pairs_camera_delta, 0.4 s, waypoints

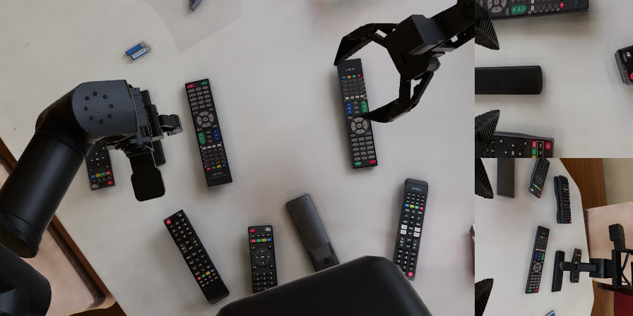R 171 -104 1063, -71 42 57, -41 -90 15, 94. L -171 -40 1208, -2 9 100, -97 24 -4, 77. Camera 1224, 0 -17 -99

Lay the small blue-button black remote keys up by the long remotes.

R: position x=+0 y=+0 z=+0 rotation rx=-0.1 ry=-0.1 rz=+0.0 grip=+1 | L: position x=-1 y=+3 z=+26 rotation rx=+0.4 ry=-0.4 rz=-0.8 grip=-53
